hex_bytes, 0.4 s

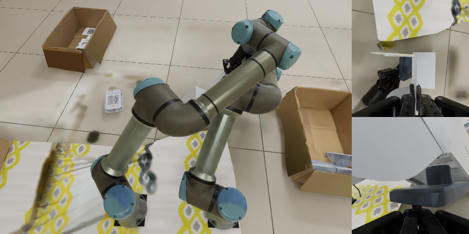R 197 940 671, -71 31 -64, -47 47 75, 0. L 236 691 672, -34 94 2, -94 -34 5, 2. Camera 1005, -1 84 54, 100 1 0

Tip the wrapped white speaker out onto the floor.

800800800800800800FFB8007CC818840802801FFE
